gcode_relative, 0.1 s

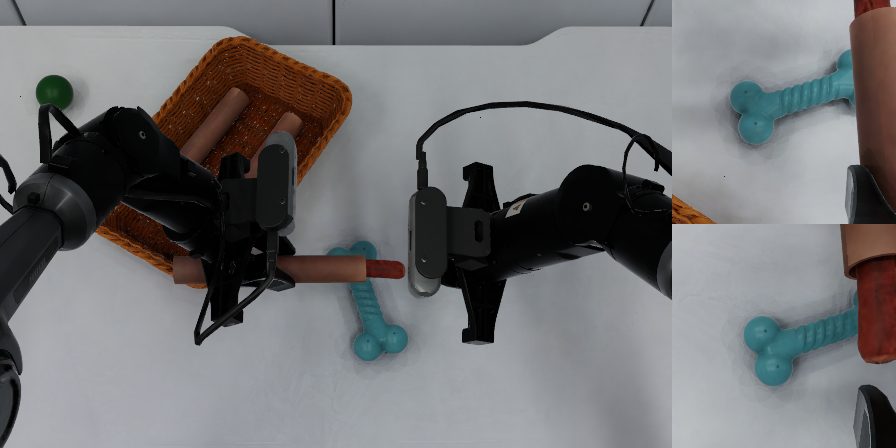R 351 -52 144, 19 51 -84, 98 -5 19, 10. L 350 87 151, -1 -54 -84, -100 0 1, 26. Camera -7 38 931, 46 0 -89, -1 -100 0

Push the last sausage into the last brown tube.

T1 G91 G1 X0.0 Y0.0 Z0.0 A0.1 B0.1 C0.0 S6.4
T2 G91 G1 X0.0 Y0.0 Z0.0 A0.0 B0.0 C0.0 S22.0
